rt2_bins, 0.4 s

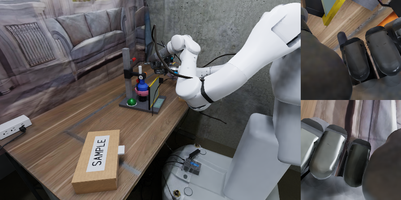R 664 -139 188, 44 88 18, -85 35 39, 94, tips -56 -109 234, -58 -224 233, -13 -140 136, 7 -140 130, 21 -146 122. L 515 -17 192, 1 1 -100, 100 -3 1, 52, tips -64 141 221, -66 204 221, -25 149 130, -6 151 126, 10 156 118. Camera 98 807 546, 44 -74 -51, -86 -51 0

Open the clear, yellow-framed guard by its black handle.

0 128 128 128 128 128 128 0 128 128 128 128 128 128 128 128 128 128 128 128 128 128 128 129 127 113 127 128 131 119 128 128 128 128 128 128 128 128 128 128 128 128 128 128 128
